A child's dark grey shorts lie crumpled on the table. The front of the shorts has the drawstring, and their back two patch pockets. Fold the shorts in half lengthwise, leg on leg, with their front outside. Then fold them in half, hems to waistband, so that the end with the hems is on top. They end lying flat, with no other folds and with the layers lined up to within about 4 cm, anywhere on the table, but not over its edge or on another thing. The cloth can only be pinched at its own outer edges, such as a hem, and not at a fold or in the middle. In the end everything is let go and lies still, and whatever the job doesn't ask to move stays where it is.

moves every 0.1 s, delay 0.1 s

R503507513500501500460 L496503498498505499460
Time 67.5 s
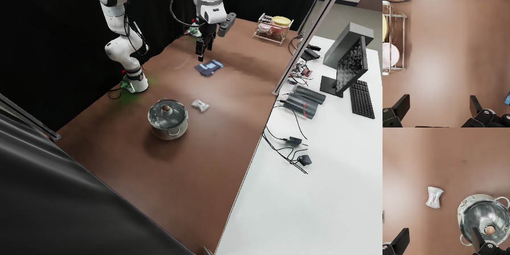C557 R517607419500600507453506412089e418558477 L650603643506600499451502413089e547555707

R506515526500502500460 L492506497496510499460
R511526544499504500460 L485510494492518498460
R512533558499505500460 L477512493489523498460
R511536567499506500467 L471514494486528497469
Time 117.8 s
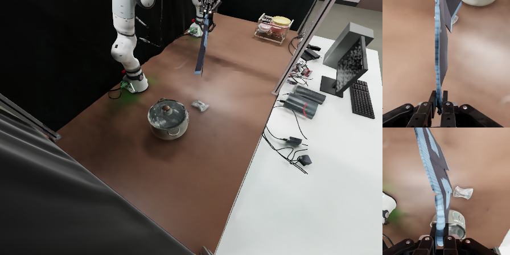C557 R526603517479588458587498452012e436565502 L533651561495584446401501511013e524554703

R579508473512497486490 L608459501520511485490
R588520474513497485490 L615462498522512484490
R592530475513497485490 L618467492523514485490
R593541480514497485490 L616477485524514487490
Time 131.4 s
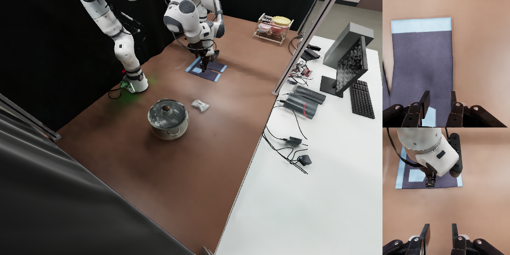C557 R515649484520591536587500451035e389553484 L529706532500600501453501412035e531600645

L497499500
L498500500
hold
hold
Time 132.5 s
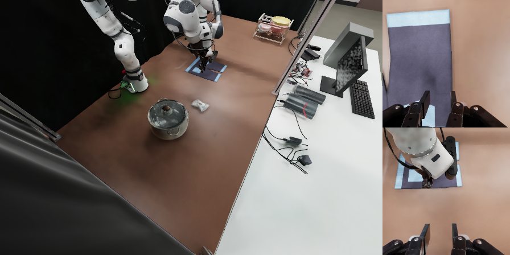C557 R515649483520591536587500451035e389553484 L526708533500600502452501412035e530601645

L488529492499496500500
L492524491499496500500
L495521490499497499500
L497517490499497499500
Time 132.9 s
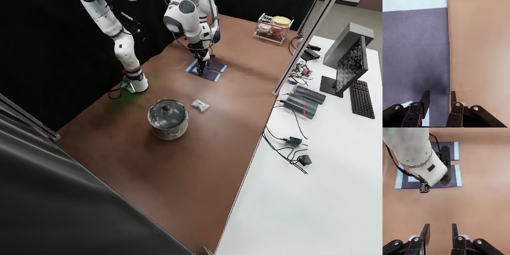C557 R515649483520591536587500451035e389553484 L523716534499600503453502412035e528604644

L499514489498497499500
L500511489498498499500
L501509489
L501507490
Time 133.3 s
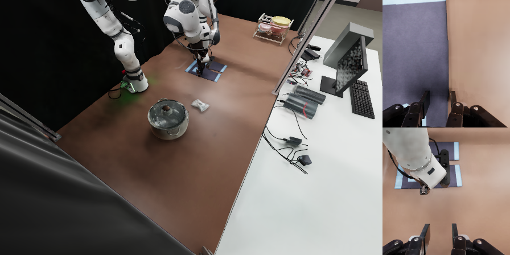C557 R515649483520591536587500451035e389553484 L522719534499600502453502412035e528606643

L501506490
L501505490
L501505490
L501505490
L501505491
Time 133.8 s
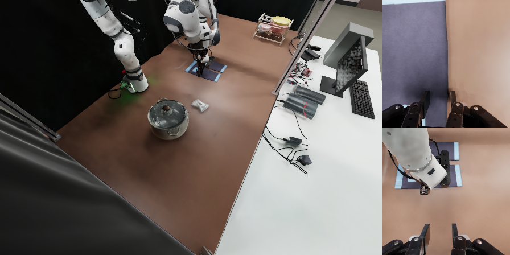C557 R515649483520591536587500451035e389553484 L522719533499600502453501412035e528607643

L501504493
L501504496
L501504499
L502504502
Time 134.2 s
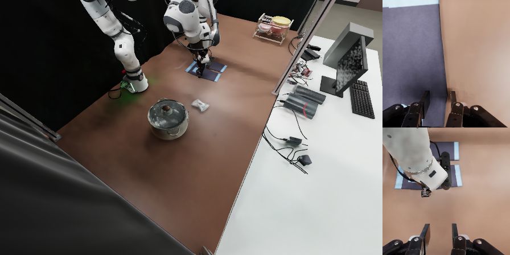C557 R515649483520591536587500451035e389553484 L522720530499600500455500411035e528609642

L502504503
L502504504
L502504504
L501504504
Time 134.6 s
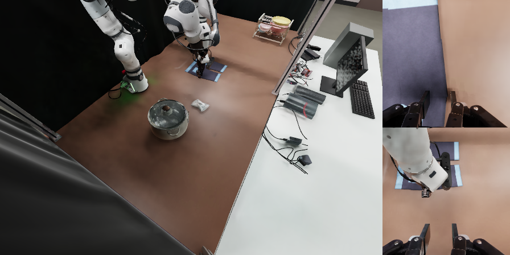C557 R515649483520591536587500451035e389553484 L522720530500600500455500411035e528609642

L501504504
L501504504
L501504504
L501502504
L501500504
L501500504501500500466
L501501504501500500466
L501501504501500500469
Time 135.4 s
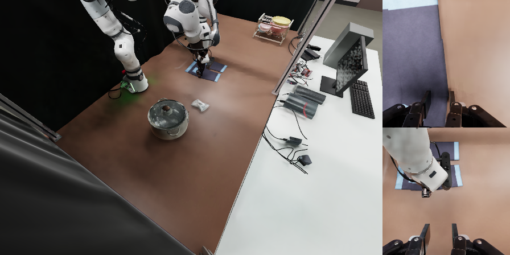C557 R515649483520591536587500451035e389553484 L522719530500600500455500411026e528609642

L500502505502500500479
L500502506502500500489
L500502505502500500489
L500502505501500500489
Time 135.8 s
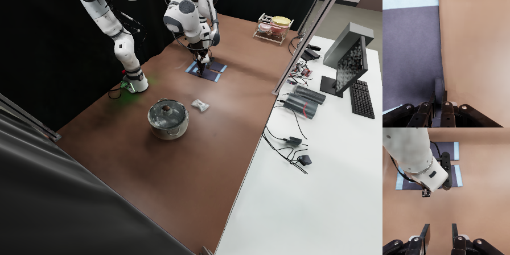C557 R515649483520591536587500451035e389553484 L522719530500600500455500411011e528609642

L500501504
L500501504
L500501504
L500501504
L500501504
L500501504
L500501504
L500501504
L500501504
L500501504
L500501504
L500501504
L500501504
L500501504
L500501504
L500501504
L500501504
L502488508
L505475513
L509456522
L513438530
L518424540
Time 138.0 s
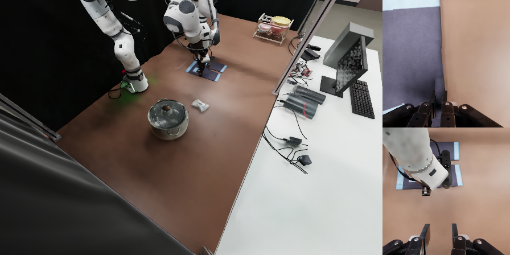C557 R515649483520591536587500451035e389553484 L523717531500600500455500411011e528606643

L520419549
L522421558
L521426564
L521433569501502502490
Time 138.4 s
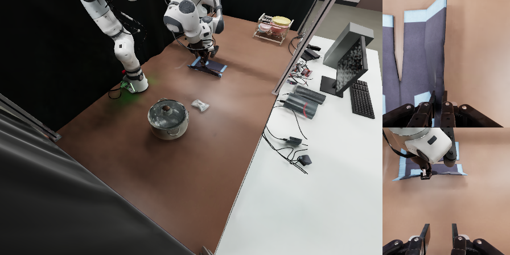C557 R515649483520591536587500451035e389553484 L530699538502600500457501410011e530590651

L520437572501503502490
L518448571499503504490
L516457569497503505490
L513471564494503506490
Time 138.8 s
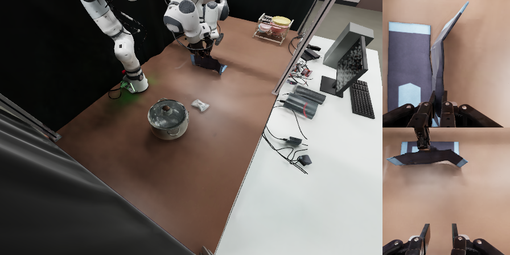C557 R515649483520591536587500451035e389553484 L539683555502600501457502410011e533573666

L512481558491503507490
L510491554488503508490
L509497551487503508490
L509502549484503508490
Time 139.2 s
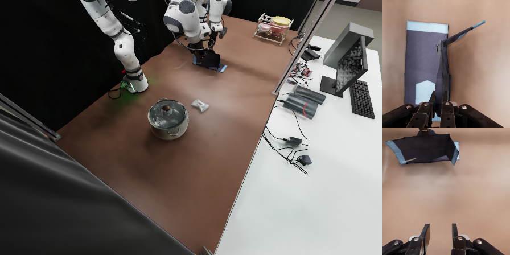C557 R515649483520591536587500451035e389553484 L544682566497600494457494410011e534565677

L508505547483502509490
L508508545481502509490
L509510543479502509490
L508510538480502507490
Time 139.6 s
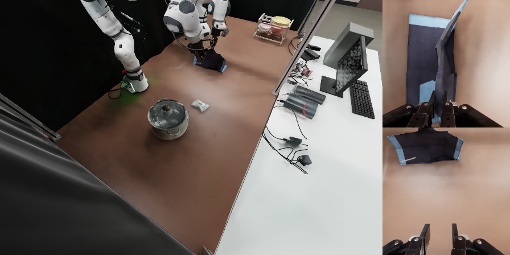C557 R515649483520591536587500451035e389553484 L547687575486597479458476412011e535560685

L508510534481502505490
L508508528483502504490
L507507524483502504490
L508507521483501504490
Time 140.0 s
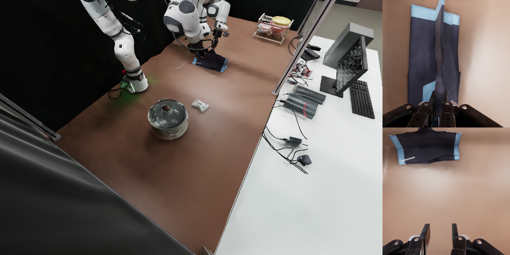C557 R515649483520591536587500451035e389553484 L548695583476589461462455419011e536559688

L509509519482501503490
L509514518481501504490
L508519517480501506490
L508522515477501508490
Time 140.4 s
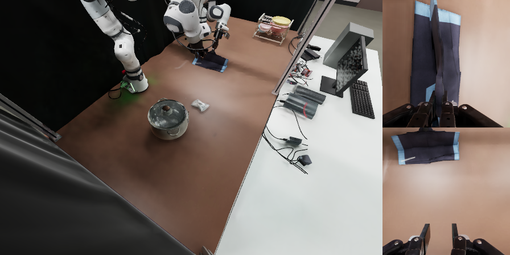C557 R515649483520591536587500451035e389553484 L550699587472581448466441427011e538560687

L509524513475501508490
L510521511477501507490
L509517509481500505490
L507508506487499502490
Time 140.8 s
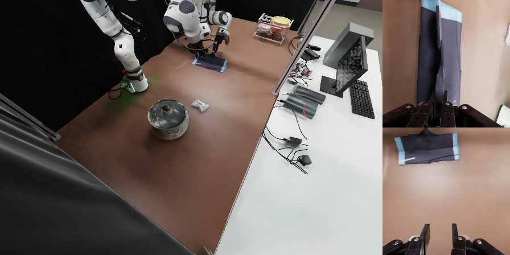C557 R515649483520591536587500451035e389553484 L551708590463565433473424441011e546564683

L503500503492499499490
L501493501495499498490
L501490500496499497490
L501489500496499497490
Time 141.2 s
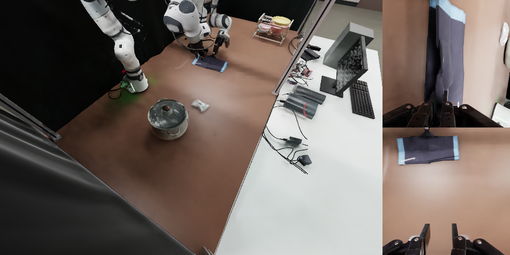C557 R515649483520591536587500451035e389553484 L552711591461559429475420446011e551566680

L501490501497499497490
L500490502497500498490
L499491503
L499493504
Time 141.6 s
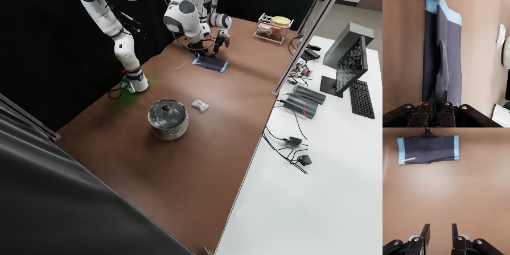C557 R515649483520591536587500451035e389553484 L553710590463558428474419448011e551566681

L499496504
L499498503
hold
hold
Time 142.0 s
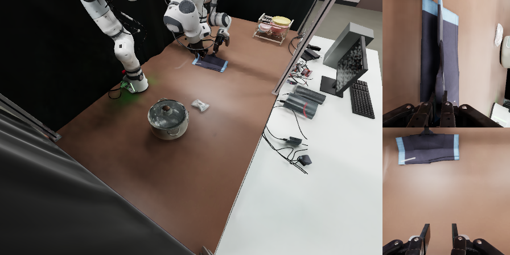C557 R515649483520591536587500451035e389553484 L552708591463558427473418449011e550565682

hold
L501502499
L500502499
L500502499
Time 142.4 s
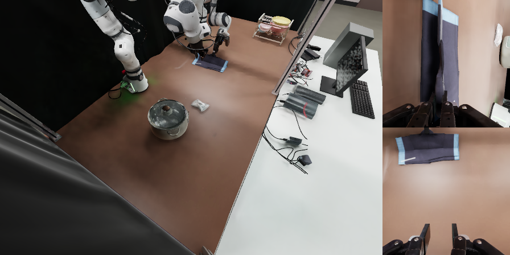C557 R515649483520591536587500451035e389553484 L552708592463558427474418449011e550565683

L500502499
L500502499
L500502499
L500502499
L500502499501500500529
L501502499501500500529
L501502499501500500528
L501502499501500500518
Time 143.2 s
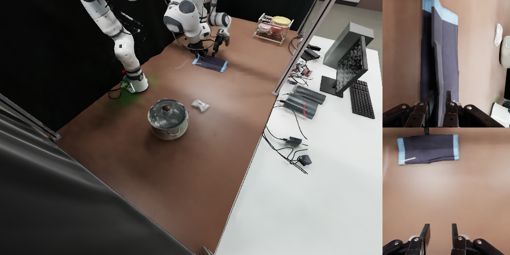C557 R515649483520591536587500451035e389553484 L552708592463558427474418449026e550565682

L501502499501500500509
hold
hold
hold
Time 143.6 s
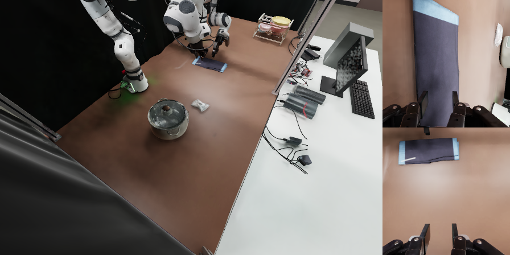C557 R515649483520591536587500451035e389553484 L552709591463558427474418449040e550565682

hold
hold
hold
hold
